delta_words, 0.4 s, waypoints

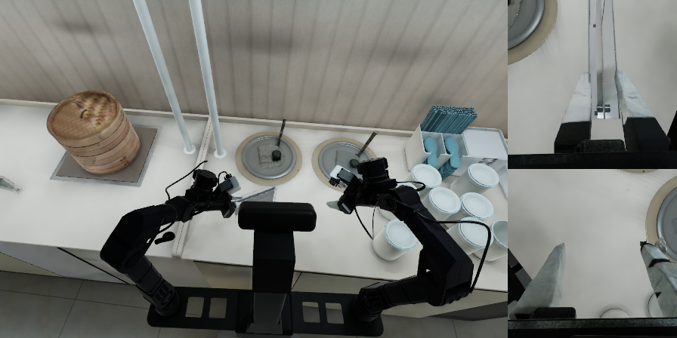R 254 764 404, -39 80 45, 64 -11 76, 66. L -47 847 427, 76 58 31, 40 -3 -91, 22. Camera 1021, 0 84 55, 100 0 0

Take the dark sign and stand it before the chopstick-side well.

R left 52 down 2 away 15 tipnear 6 ccw 17 tipright 2 close 1 L right 40 up 17 away 4 tipaway 2 cw 16 tipright 3 close 22
